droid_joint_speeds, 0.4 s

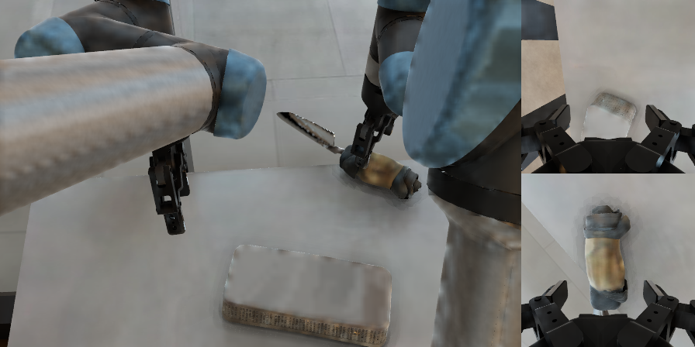R joints -188 -55 95 -129 -90 119, 656 -206 79, -1 0 -100, -80 60 1, 85. L joints -205 -71 103 -105 -104 -115, 479 103 165, -36 -10 -93, 93 1 -36, 85. Camera 52 16 746, 64 -3 -77, -5 -100 0

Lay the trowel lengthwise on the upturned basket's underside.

[0.00, 0.11, 0.03, -0.13, 0.00, -0.02, 0.00, 0.00, 0.00, 0.00, 0.00, 0.00, 0.00, 0.00]
